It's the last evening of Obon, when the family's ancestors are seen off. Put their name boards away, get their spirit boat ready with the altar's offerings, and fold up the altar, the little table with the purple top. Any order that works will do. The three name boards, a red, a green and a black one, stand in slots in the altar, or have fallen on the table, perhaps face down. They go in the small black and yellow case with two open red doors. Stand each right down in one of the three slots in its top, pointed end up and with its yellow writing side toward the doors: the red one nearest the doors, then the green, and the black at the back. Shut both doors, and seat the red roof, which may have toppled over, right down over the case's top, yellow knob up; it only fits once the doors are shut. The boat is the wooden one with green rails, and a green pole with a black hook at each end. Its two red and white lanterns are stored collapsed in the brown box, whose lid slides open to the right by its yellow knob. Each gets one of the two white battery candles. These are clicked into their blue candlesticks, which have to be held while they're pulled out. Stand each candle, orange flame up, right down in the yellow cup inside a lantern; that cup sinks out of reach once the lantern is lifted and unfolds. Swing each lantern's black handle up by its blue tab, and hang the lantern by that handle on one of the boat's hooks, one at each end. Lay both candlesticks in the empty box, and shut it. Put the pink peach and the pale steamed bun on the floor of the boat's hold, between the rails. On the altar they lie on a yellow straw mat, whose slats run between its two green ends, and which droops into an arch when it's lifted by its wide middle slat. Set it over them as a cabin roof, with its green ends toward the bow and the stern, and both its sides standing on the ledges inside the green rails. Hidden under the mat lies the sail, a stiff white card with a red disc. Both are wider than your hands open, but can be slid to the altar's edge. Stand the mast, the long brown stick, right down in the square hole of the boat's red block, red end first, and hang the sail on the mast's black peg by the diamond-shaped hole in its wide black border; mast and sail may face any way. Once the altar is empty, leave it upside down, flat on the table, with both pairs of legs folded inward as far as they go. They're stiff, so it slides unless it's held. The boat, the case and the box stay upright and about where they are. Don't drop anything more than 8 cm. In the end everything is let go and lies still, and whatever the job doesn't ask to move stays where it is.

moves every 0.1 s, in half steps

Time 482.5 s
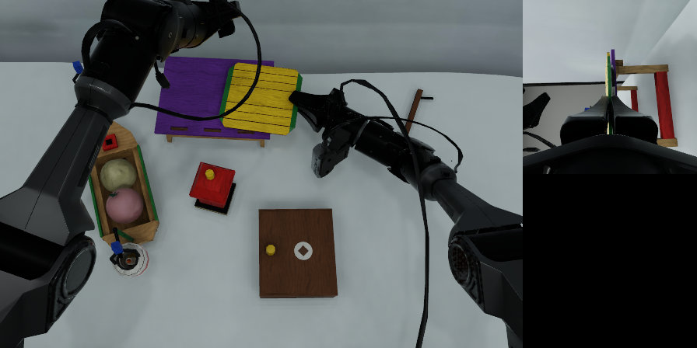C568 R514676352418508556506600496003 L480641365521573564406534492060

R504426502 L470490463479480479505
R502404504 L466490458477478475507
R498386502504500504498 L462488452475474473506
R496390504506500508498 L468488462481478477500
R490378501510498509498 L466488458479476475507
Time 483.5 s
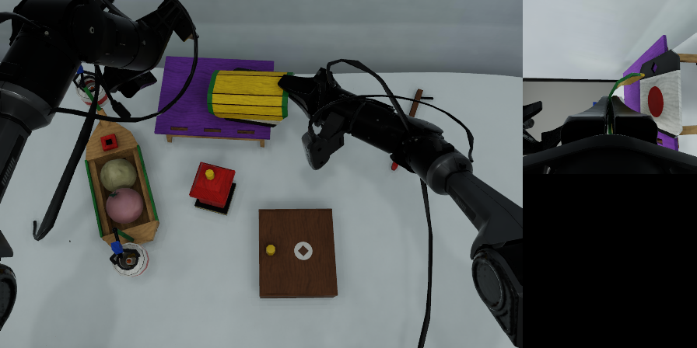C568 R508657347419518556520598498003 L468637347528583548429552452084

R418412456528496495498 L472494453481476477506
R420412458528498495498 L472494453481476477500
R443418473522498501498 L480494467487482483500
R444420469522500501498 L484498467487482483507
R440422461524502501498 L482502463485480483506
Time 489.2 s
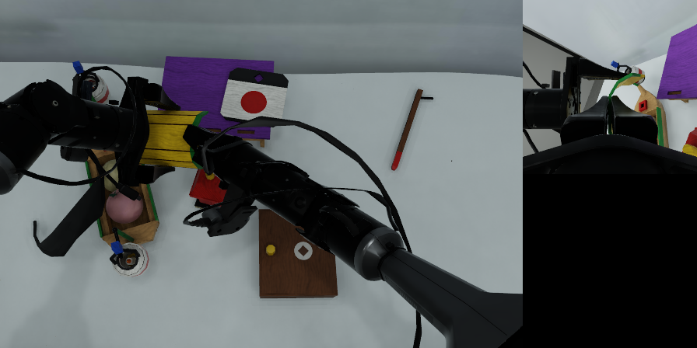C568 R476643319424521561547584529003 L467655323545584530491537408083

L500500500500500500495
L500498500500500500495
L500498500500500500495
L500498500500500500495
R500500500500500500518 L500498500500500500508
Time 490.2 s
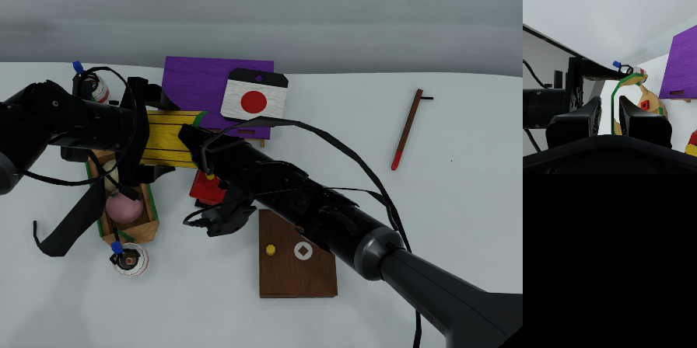C568 R476642319423521561546584529019 L467655323546584530491537408082

hold
hold
hold
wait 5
R518494493
R537488488502502502500
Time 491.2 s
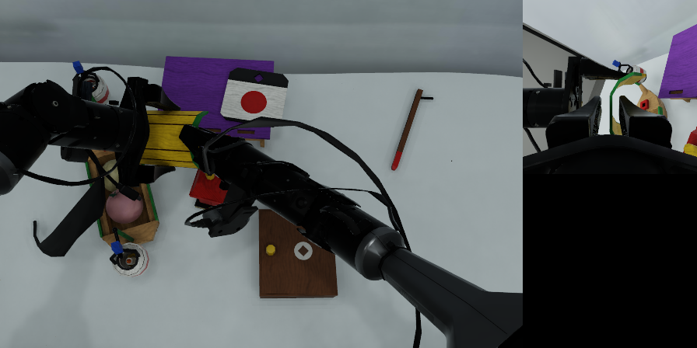C568 R477642318423521560546584529019 L467655323546584530492537408082

R549484476
R550480467
R529486473 L490506499500508506500
R511494481500500498500 L478510499503518514500
R502496492 L468516498505528522500
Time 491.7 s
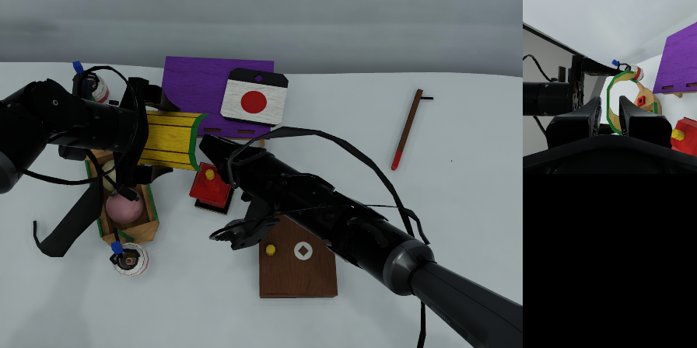C568 R483641314423520561545584530019 L466655323544585528485538409082

R502498494 L460522496505536526500
R504498496 L456528494503538528500
R504500496 L454528492503540528500
R504500496 L456528492501540528500
R502502496 L456526494501542528500
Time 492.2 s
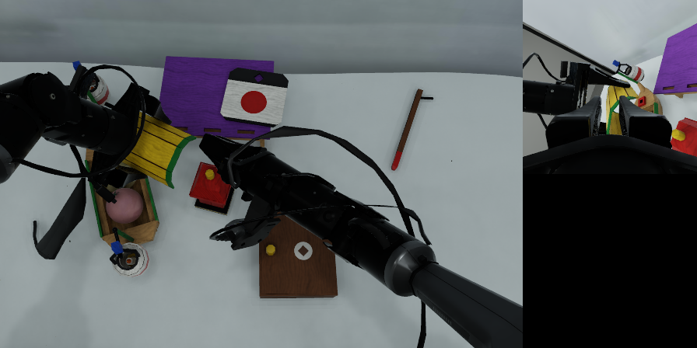C568 R483640314423520561545584530019 L458659321535591520456535418082

R502502496 L454526494502542530500
L454524494502542530500
L452524494499540528500
L452524494499540528500
L452526494499540528500
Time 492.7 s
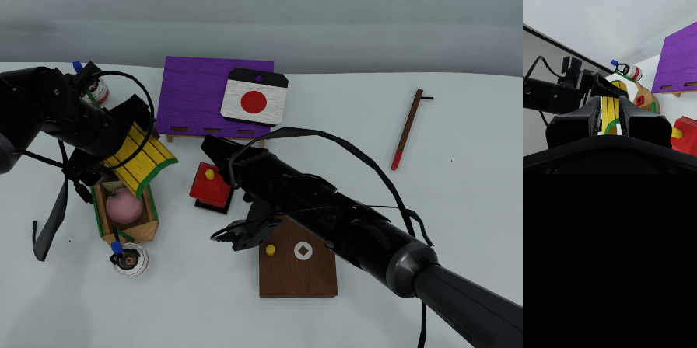C568 R484641314424521561546584529019 L450662320522597513429525434082

L454526494497542528500
L453528490495542526500
L455530486493542526500
L457540484491542524500
L459544484491538522500
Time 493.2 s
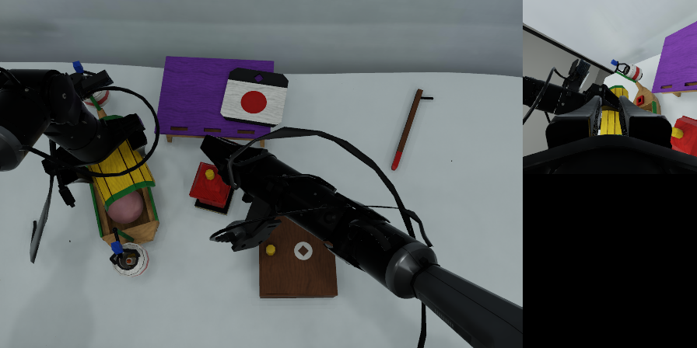C568 R484640314424521561546584529019 L443667318509599506410511457082

L469540488493530518500
L479540489495518512500
L488540491494510508500
L492540492496506504500
L494536496498506502500
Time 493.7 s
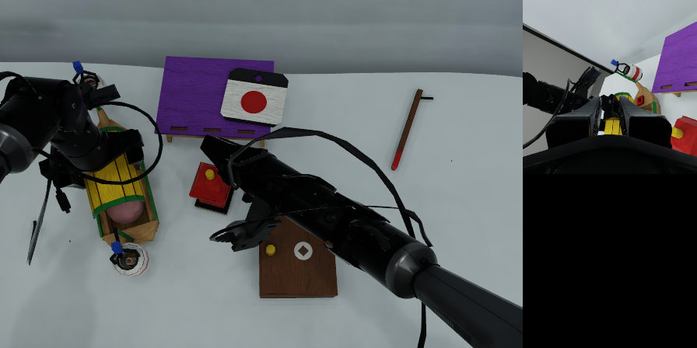C568 R484640314424521561546584529019 L439672316503600503406503466082

L496532498498506502500
L494532498
L494532498
L494530498498504502500
L494524498
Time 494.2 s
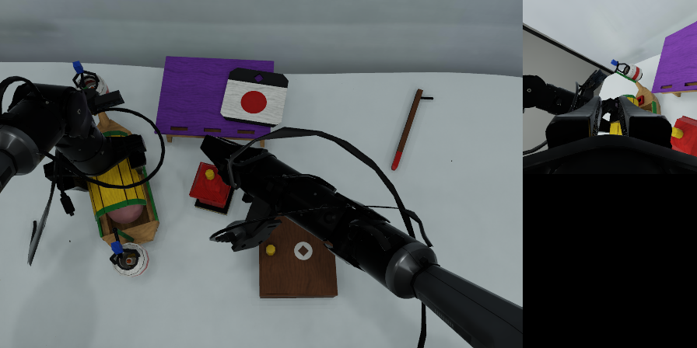C568 R484640314424521561546584529019 L439676316502600502405503468082

L494518496
L494514498
L494514498
L494514498
L494514498
L496512498
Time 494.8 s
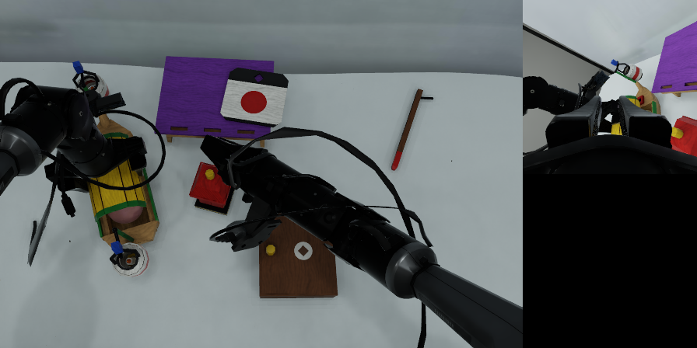C568 R484640314424521561546584529019 L439677316502600502405502469082

L496508498
L498504498
hold
hold
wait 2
L498512502502498504500
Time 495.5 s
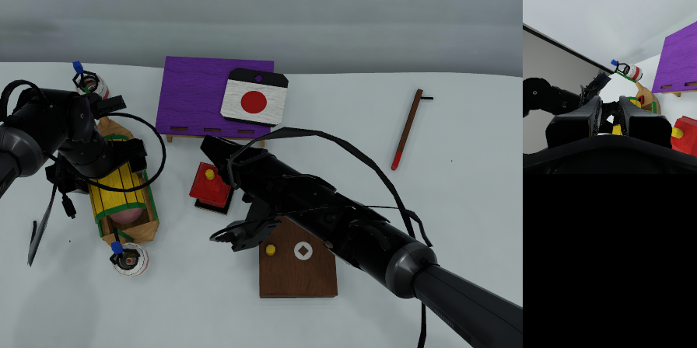C568 R484640314424521561546584529019 L439678315502600501405502469082

L496526502
L496534500
L500536500
L500530500
L502518502
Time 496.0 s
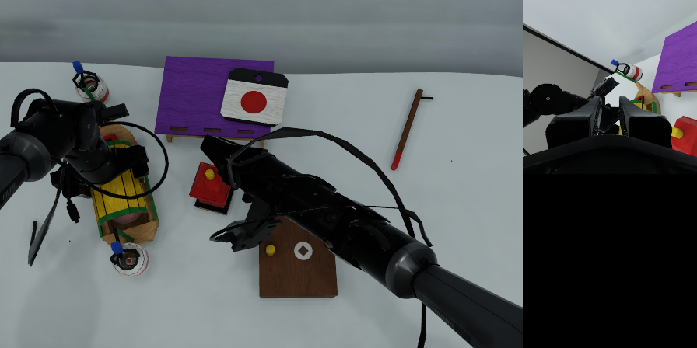C568 R484640314424521561546584529019 L438684315500600502405501469082

L502514500
L500514500
L500518500
L500520500
L500520500
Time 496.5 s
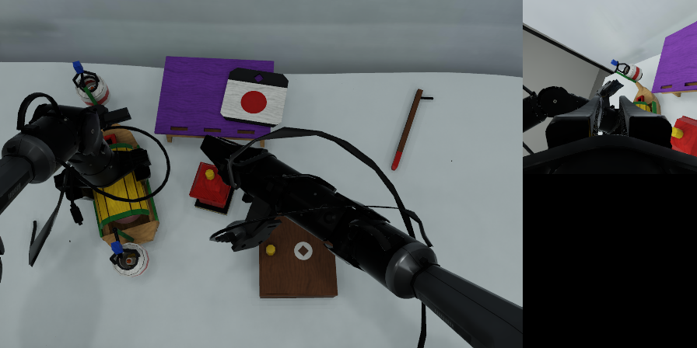C568 R484640314424521561546584529019 L438687316500600502405501469082

L500512500498500502500
L500506500
hold
hold
L504498502
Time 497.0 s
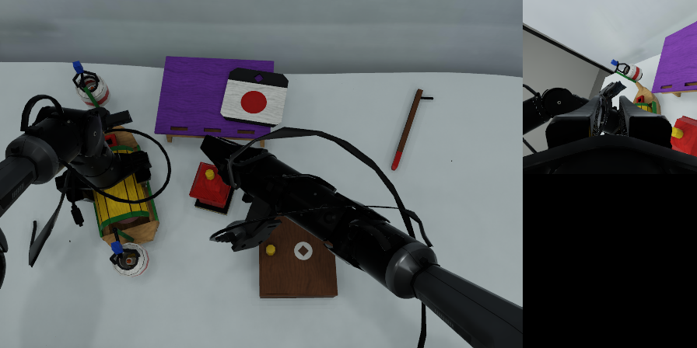C568 R484640314424521561546584529019 L438689315499600502405500470082

L504498502
L504498502
L502496502
hold
hold
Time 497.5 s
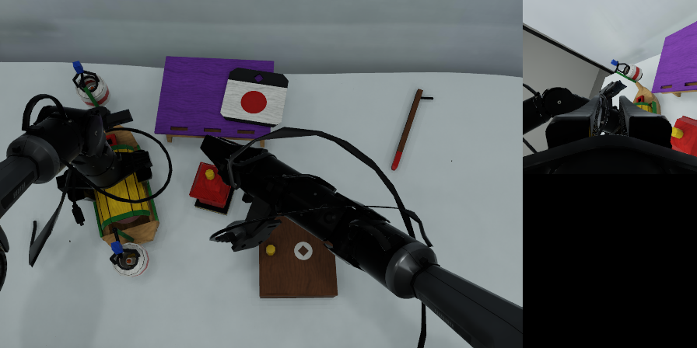C568 R484640314424521561546584529019 L438689316499600502405500469082

hold
L500498500500500500515
L500498500500500500515
L500500500500500500509
hold
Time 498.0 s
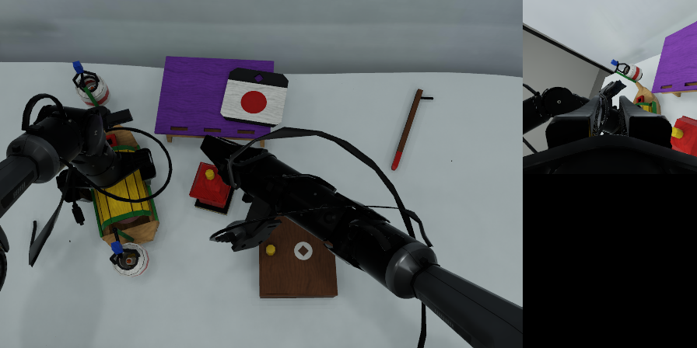C568 R484640314424521561546584529019 L438689316499600502405500469096

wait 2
R511504511490506504500 L500470502
R519510521480512507500 L500440504502500500500
R519510521482512507500 L500444504
R525512529476518509500 L502438506
R536512540471524513500 L500436502
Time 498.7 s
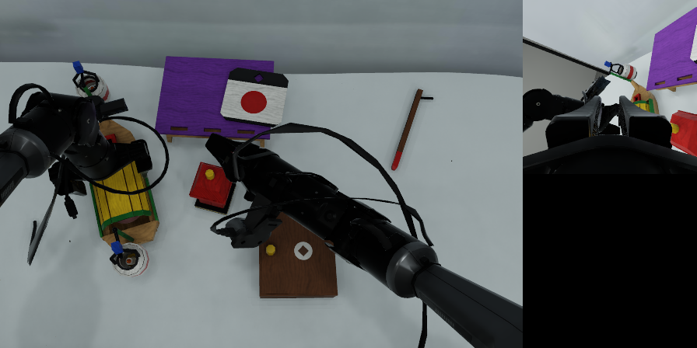C568 R485642315426524562545587520019 L438681316499600502405500469096

R544516546463530516500 L500460496
R546518548459532518500 L500488496
R548520546459532518500 L500502496
R548522546461532518500 L502506496
R550522544463532518500 L502504496
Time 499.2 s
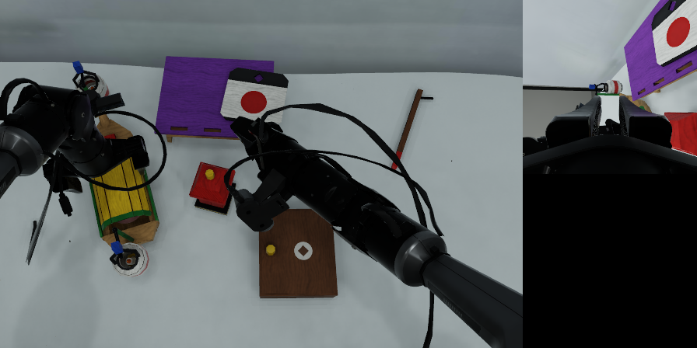C568 R494646322437535570535593485019 L438677316499600502405500469096

R550524542463534518500 L500504498
R550528540463534520500 L500504498
R550530538461536520500 L500504498
R550530538463536520500
R552532535463536518500
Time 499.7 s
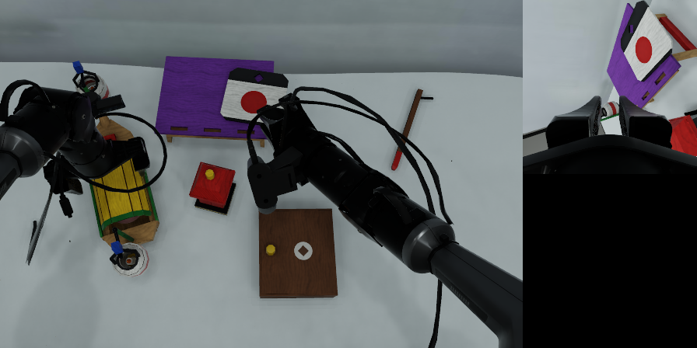C568 R502649328449545573517589457019 L438677316499600502405499469096

R552532533465536518500
R554532531465538520500
R554532531465538520500
R554532529465540520500
R553530527467540518505
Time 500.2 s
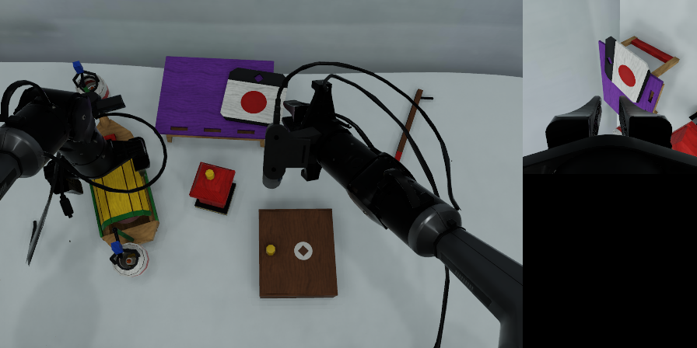C568 R510653333460555573494578438019 L438678316499600502405500469096

R553532525469538518505
R553532523469540518500
R555532521469540518500
R555532521471542517500
R555530519473542517500
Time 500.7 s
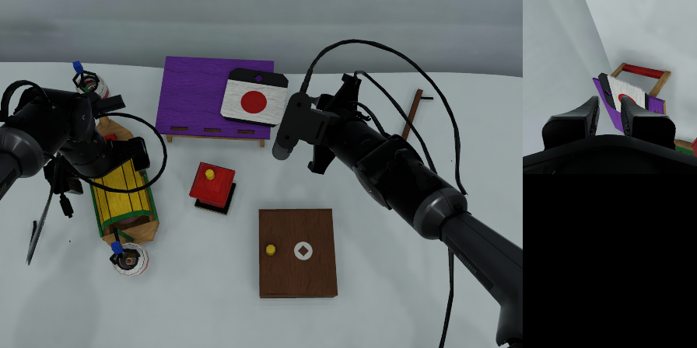C568 R520658337473567570465561428023 L438677316499600502405500469096

R555532517473544517500
R557530517473542515500
R557530515475542515500
R559530513475544515500
R557532511475546517500
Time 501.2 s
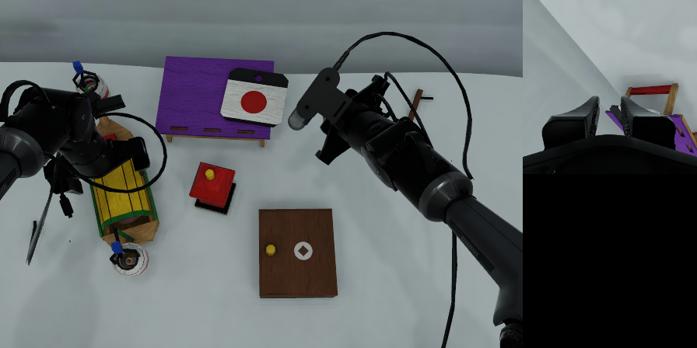C568 R529663339485576564439544434023 L438677316499600502405500469096

R557532509477546515500
R556530507477546515500
R556530507477546515500
R556530505479546515505
R556530503479548515505
